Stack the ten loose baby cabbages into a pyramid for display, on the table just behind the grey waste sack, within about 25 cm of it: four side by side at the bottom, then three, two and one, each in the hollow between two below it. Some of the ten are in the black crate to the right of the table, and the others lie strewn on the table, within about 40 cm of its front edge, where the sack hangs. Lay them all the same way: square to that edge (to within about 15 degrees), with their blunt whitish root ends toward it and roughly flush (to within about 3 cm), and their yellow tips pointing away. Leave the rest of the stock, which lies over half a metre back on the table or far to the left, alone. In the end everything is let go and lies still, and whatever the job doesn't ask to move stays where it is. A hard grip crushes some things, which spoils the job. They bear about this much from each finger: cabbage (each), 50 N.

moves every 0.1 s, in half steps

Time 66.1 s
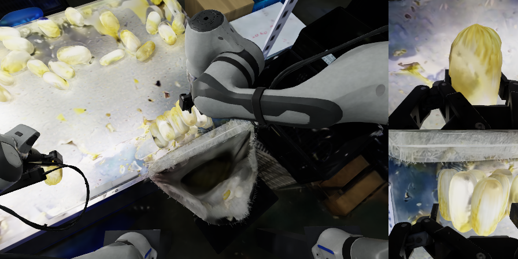C567 R505658338500600500411500454088e596559266 L374681289500600499406500466055e432541221

R561494465 L546488520500536500490
R563494465 L544490520500536500490
R561496465 L544490520500536500490
R563494465 L544490520500536500490
R562494467 L544490520500536500490
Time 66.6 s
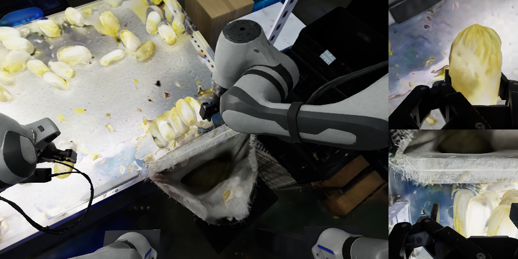C567 R522656330500600500411500454088e605549253 L386679295500600499400500501055e434540217

R562494467 L544490520500536500490
R560494467 L546490520500536500490
R561494465 L546488520500536500490
R561494465 L544488518500536500490
R560494467 L542490519500536500490
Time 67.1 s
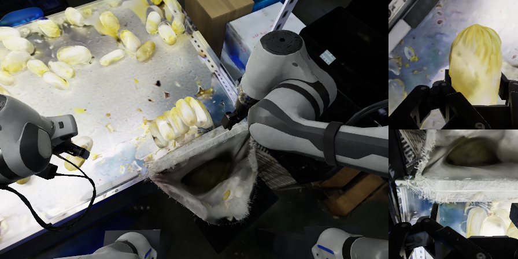C567 R538655321500600500411500454088e612543238 L398676300499600499407500536055e435540214

R562494469 L544490520500536498490
R562494469 L544490520500536500490
R562494467 L544488520500536500490
R560494467 L544488522500536500490
R560494467 L544490522500536500490
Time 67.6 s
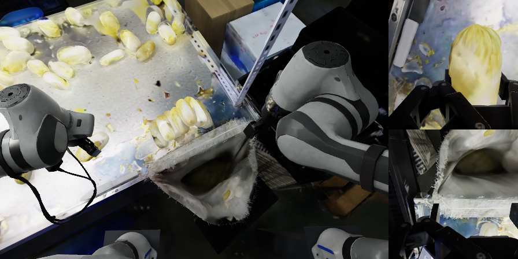C567 R554653313500600500411500454088e617540223 L409674306499600500425500566055e435540214

R560494467 L544488522500536498490
R562494467 L544488520500536498490
R563492465 L542488519500536500490
R535496478 L546490522500536500490
R507498491 L546490522500536500490
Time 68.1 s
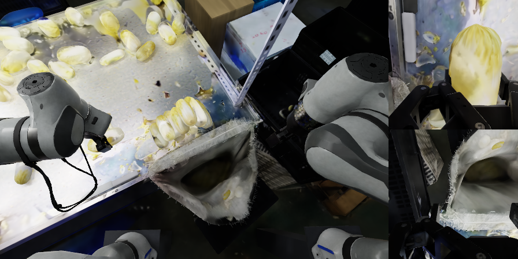C567 R567652307500600501411500454088e622541209 L421672311499600500453500588055e435540215

R494500501 L542490521500536500490
L542490521500536500490
L544490522500536498490
L544490522498536498490
L544492522498536500490
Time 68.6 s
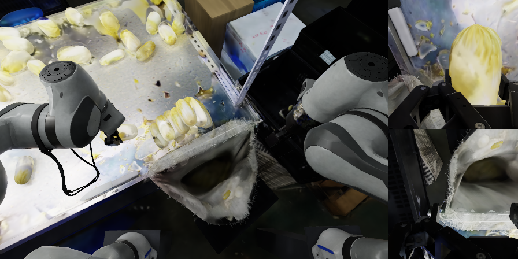C567 R567652307499600500411500454088e622541210 L433669317500600500486500599055e435540217

L543492523500536500490
L543490523500536500490
L542490521500536500490
L543490523500536500490
L545492524500536500490
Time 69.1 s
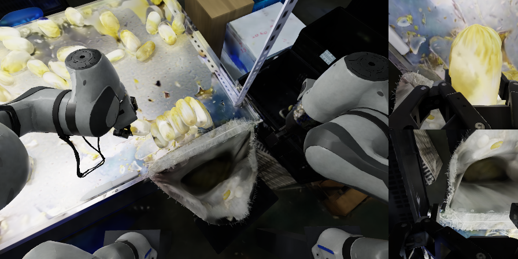C567 R567652307499600500411499454088e622541210 L445667323500600501522500598055e437540222

L544492522498536500490
L544490522498536500490
L543490523500536498490
L543490523500536498490
L542490521500536500490
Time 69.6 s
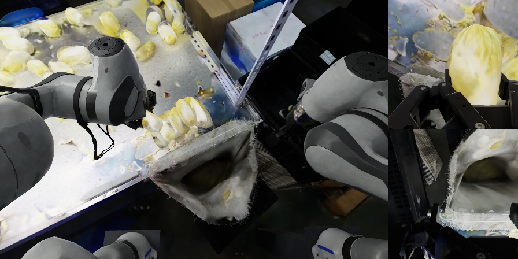C567 R567652307499600500411499454088e622541210 L455665328500600500552500586055e440540226

L544490522500536500490
L544490522498536500490
L543492523498536500490
L543490525500536500490
L544492522500534500490
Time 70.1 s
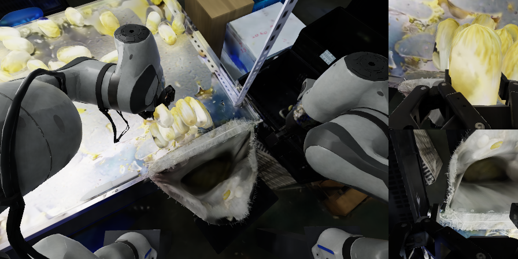C567 R567652307499600500411499454088e622541210 L468662334500600500580500560055e445541232

L536500517500532500490
L534508518500532500490
L521530513500516500490
L509546507
L500556504
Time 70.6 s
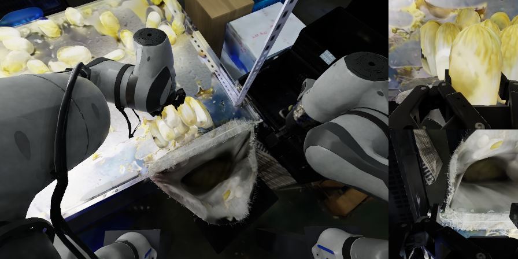C567 R567652307499600500411499454088e622541210 L474669337499600500589501546055e449543239

L500552502
L500550502
L502548502
L502538502
L500526502
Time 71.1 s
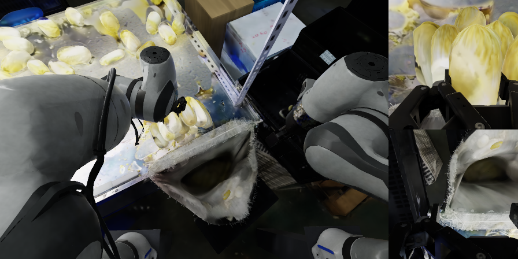C567 R567652307499600500411499454088e622541210 L474681337499600500589501546055e453545246

L498510502
L500504500
L500502500500500498514
L500502500500500498508
L500500500500500500508
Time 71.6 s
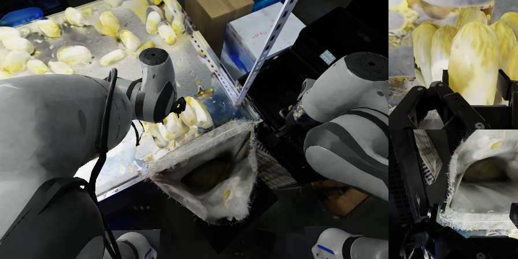C567 R567652307499600500411499454088e622541210 L474682337500600500589500546061e454545246

hold
L502490502
L500480502
L500454500
L498440498
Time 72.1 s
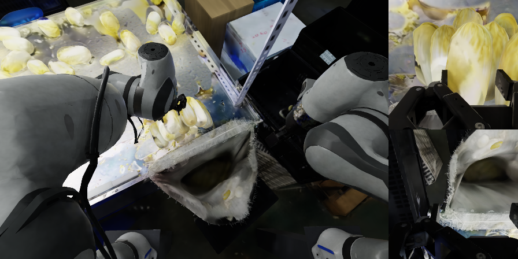C567 R567652307499600500411499454088e622541210 L475676338500600500589500546063e452544244

L497456496
L494470497
L496474500
L496464500
L497470496
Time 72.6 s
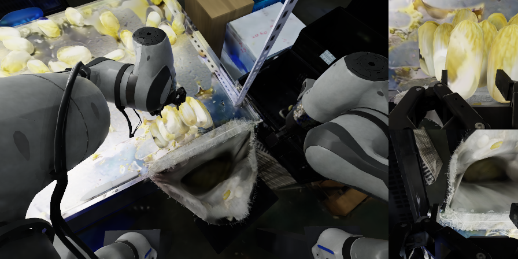C567 R567652307499600500411499454088e622541210 L475666338500600500589500546063e449542238

L496482498
L496486500
L496484500
L496484498
L496486498
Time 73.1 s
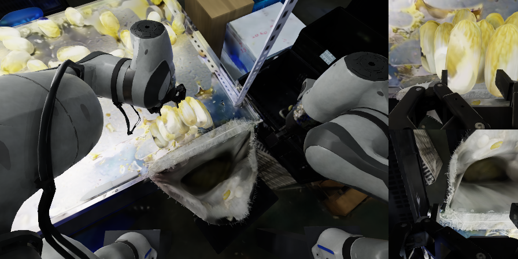C567 R567652307499600500411499454088e622541210 L475662338500600500589500546063e448542236

L496486498
L496490498
L496496498
L496500498
L496500498
L496500498
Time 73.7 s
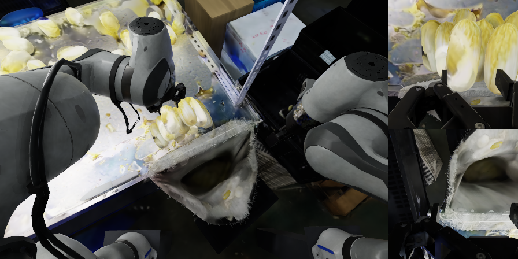C567 R567652307499600500411499454088e622541210 L474661337500600500589500546063e447542235

hold
hold
hold
L475504491500488500525
L450506484500474500525
L432508478500468500523
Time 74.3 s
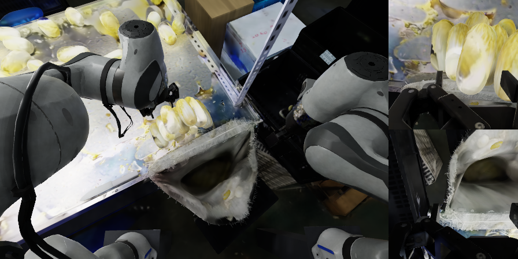C567 R567652307499600500411499454088e622541210 L467662335500600499582501557078e445541233

L436508480502466498514
L440510480502466500505
L438512480502466500500
L438508478500466500500
L436508478500466500500
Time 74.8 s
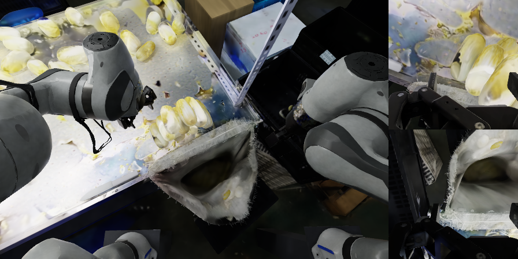C567 R567652307499600500411499454088e622541210 L450664329500600499559501581088e440540227

L436510480502466500500
L438510480502466500500
L438510480500466500500
L436508480500466500500
L436508480502466500500
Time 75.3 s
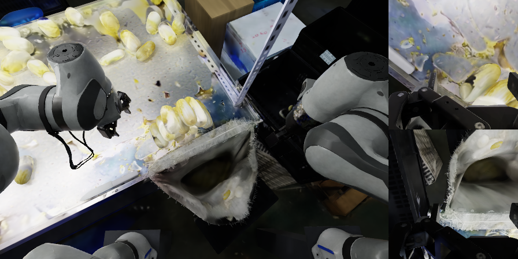C567 R567652307499600500411499454088e622541210 L433666323500600499528501596088e437540223

L436510478502466500500
L438510478500466500500
L438510480500466500500
L436510482502466500500
L436510480502466500500
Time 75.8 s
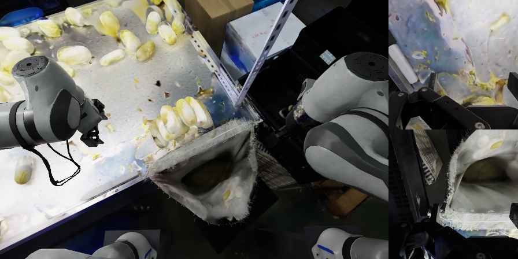C567 R567652307499600500411499454088e622541210 L416669318500600500495500600088e435540220

L436508480500466500500
L438508480500466500500
L436510482500466502500
L436512482500466502500
L436512482500466500500
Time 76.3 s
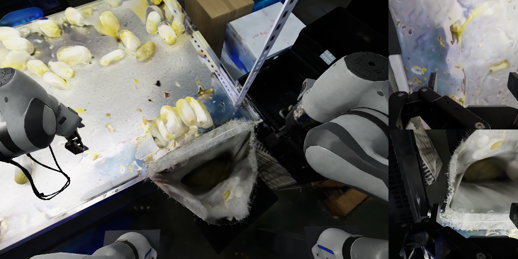C567 R567652307499600500411499454088e622541210 L399671312500600500462500593088e433540220

L434510482500466500500
L436510482500466500500
L437510484500466500500
L435510484502466500500
L434510482502466500500
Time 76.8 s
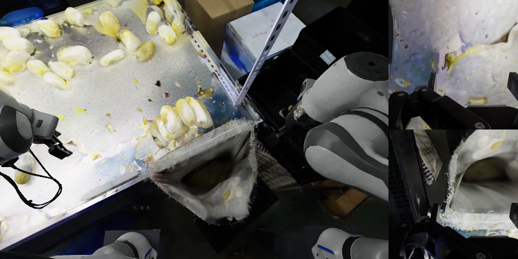C567 R567652307499600500411499454088e622541210 L382673306500600500434500575088e432541224

L436510482500466500500
L435510484500466500500
L433510484500466500500
L436510482500466500500
L434510482500466500500
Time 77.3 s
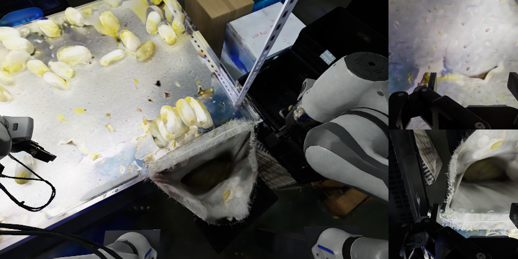C567 R567652307499600500411499454088e622541210 L365676300500600500413500549088e429542230

L435510484500466500500
L433512484500466500500
L433510484500466500500
L433510484500466500500
L434510482500464500500
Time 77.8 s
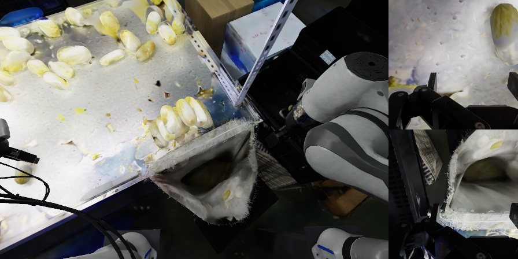C567 R567652307499600500411499454088e622541210 L348678295500600500402500518088e426545239

L440508482500468500500
L449506486500476500500
L461504491500480500500
L478504497500488500500
L482504498500490500500
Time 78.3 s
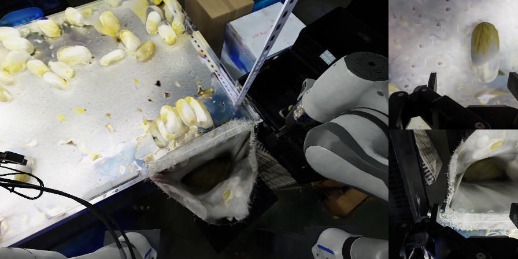C567 R567652307499600500411499454088e622541210 L338680292500600500400500498088e423547246

L480502496500490500500
L475502493500490500500
L480502498500492500500
L484502498500492500500
L484502498500492500500
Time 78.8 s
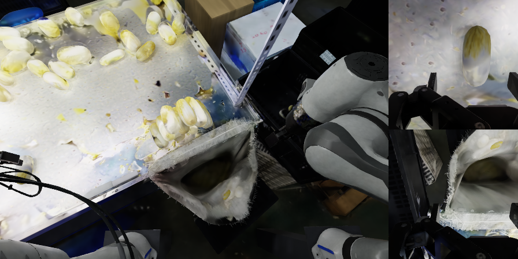C567 R567652307499600500411499454088e622541210 L333680290500600500401500490088e421549248

L484502496500494500500
L484502498500494500500
L490502499
L494500501
hold
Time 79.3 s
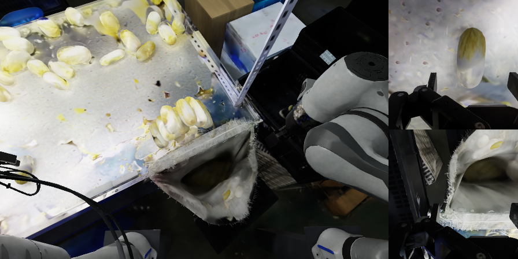C567 R567652307499600500411499454088e622541210 L331681290500600499401500486088e420550250

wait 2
L492522503
L484544502
L479560504
L483558506
L491552505
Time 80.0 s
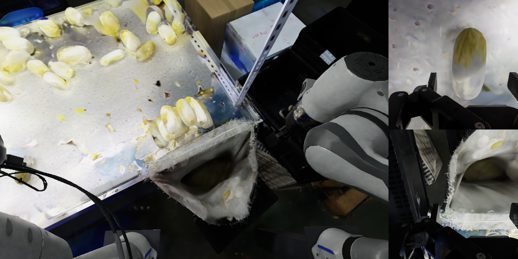C567 R567652307499600500411499454088e622541210 L328692290501600499401500486088e415556258

L494556501
L496552501
L496548503
L498534502
L498526502
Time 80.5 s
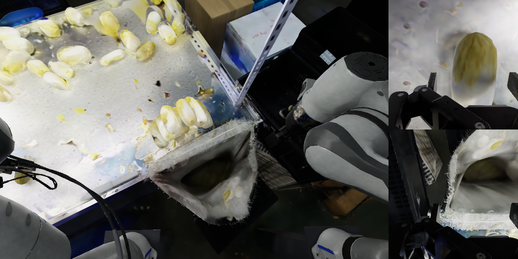C567 R567652307499600500411499454088e622541210 L328705290501600499401501486088e411562263

L498512502502500502460
L496506501502500502460
L498502500500500500460
L498502500500500500460
L498500500500500500460
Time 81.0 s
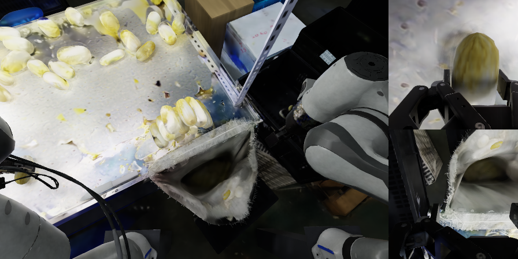C567 R567652307499600500411499454088e622541210 L328706290500600500401500486053e410562263

L498500500500500500460
L498490500500500500460
L498478500500500500460
L500452500500500500460
L502434500500500500460
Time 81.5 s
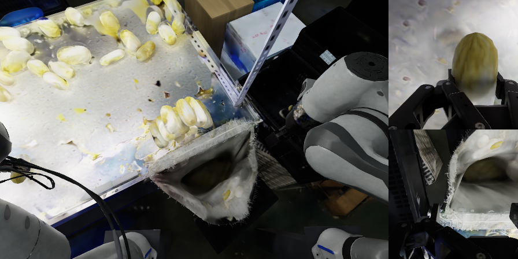C567 R567652307499600500411499454088e622541210 L327700291500600500401500486047e412560261

L504410499
L502398496
L502434496
L502482496
L500514498
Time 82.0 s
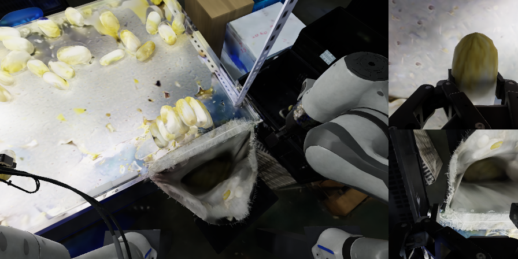C567 R567652307499600500411499454088e622541210 L328685290501600500401501486047e417552252

L500506504
L500494502
hold
hold
hold
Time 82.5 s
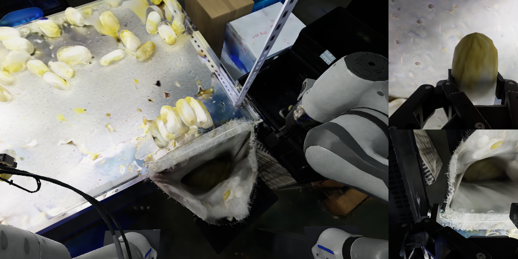C567 R567652307499600500411499454088e622541210 L328685290500600500401500486047e418552252

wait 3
L523496507500512500490
L547490514500524500490
L564484520500530500490
L562484518500532502490
L562486518500532502490
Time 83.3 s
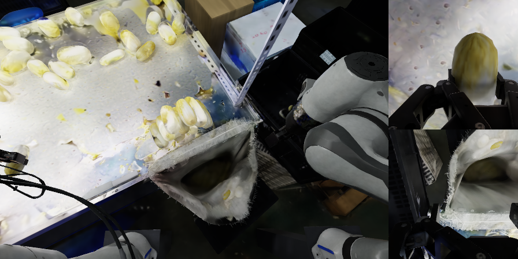C567 R567652307499600500411499454088e622541210 L341682295500600499401500511047e423548246

L564486520502530500490
L564484518500530500490
L560484518500532500490
L562486518500532500490
L562486518500532500490
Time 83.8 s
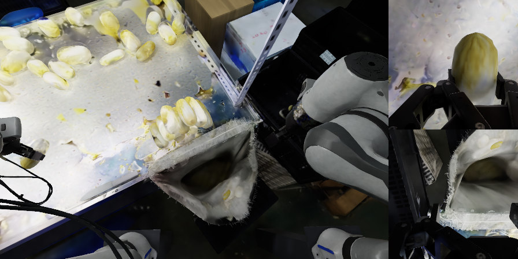C567 R567652307499600500411499454088e622541210 L358678300500600500409500541047e428543236

L562484518500532500490
L564484520500530500490
L564484518500530498490
L562484518500532500490
L562484518500532500490
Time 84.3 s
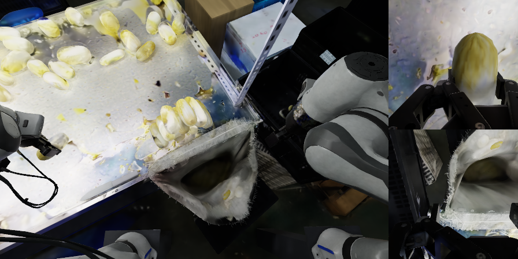C567 R567652307499600500411499454088e622541210 L375674305499600500425500566047e431541227

L562486518500530500490
L564486518500530498490
L562484518500532500490
L562482518500532500490
L562484518500530500490
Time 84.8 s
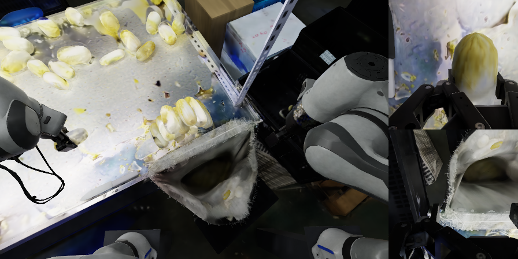C567 R567652307499600500411499454088e622541210 L392670310499600500448499586047e434540221

L562484518498530498490
L562486518498532500490
L562484520500532500490
L562484520500532500490
L562484518500530498490
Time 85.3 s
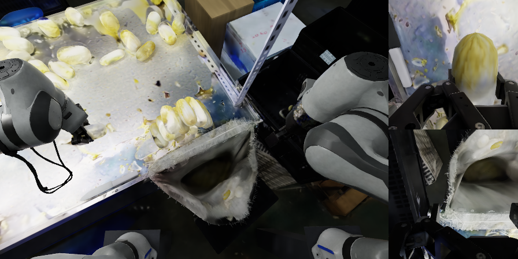C567 R567652307499600500411499454088e622541210 L408666316499600500477500597047e435540218

L562484518500530500490
L562484520500532500490
L562484518498532500490
L560482520498530498490
L562482520498530498490
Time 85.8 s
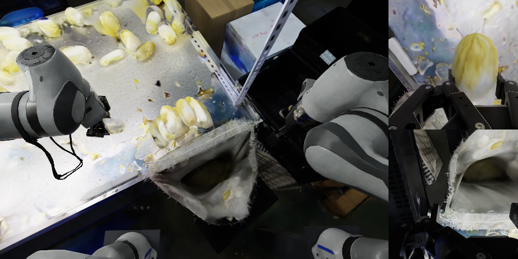C567 R567652307499600500411499454088e622541210 L425663321500600500507500600047e436540218

L564484520500532498490
L564484520500532500490
L562484520498530500490
L562484522498530500490
L564486522498532498490
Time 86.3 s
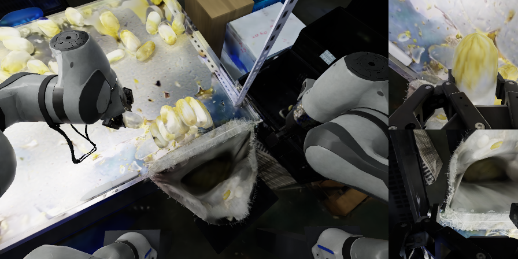C567 R567652307499600500411499454088e622541210 L442658326499600500537500593047e438540220

L564486520498532498490
L562484520498530500490
L564484524500530500490
L564486522500532498490
L562486520498532498490
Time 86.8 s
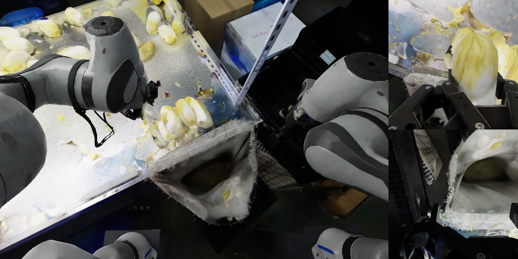C567 R567652307499600500411499454088e622541210 L459655332500600501564499577047e441540225

L562484520498530500490
L564484522498530500490
L564486522498532500490
L562486522498532500490
L562492522498530500490
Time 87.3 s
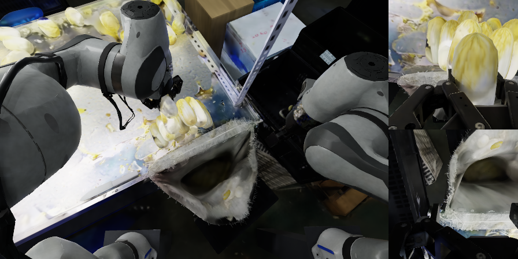C567 R567652307499600500411499454088e622541210 L475651337499600501584500555047e445541231

L558500519498530498490
L535526512498518498490
L515544506
L502556502
L502554502
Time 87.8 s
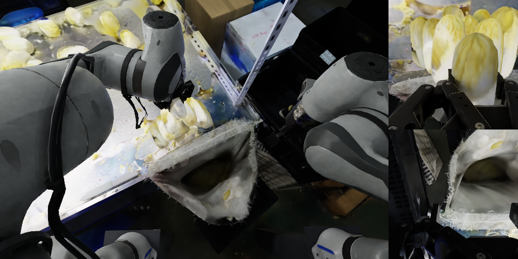C567 R567652307499600500411499454088e622541210 L481660339500600500589500545047e450542237

L502550502
L502550502
L502540500
L502528500
L502512500
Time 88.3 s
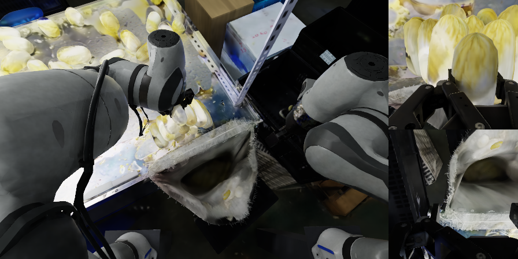C567 R567652307499600500411499454088e622541210 L481670339500600500589500545047e452544242

L502504502
L502502502500500500514
L502500502500500500508
L502500502500500500508
hold
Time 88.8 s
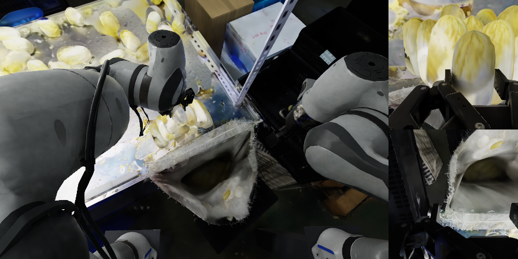C567 R567652307499600500411499454088e622541210 L482670339500600500589500545055e452544242

L500490500
L500480500
L500454498
L499436496
L498412498
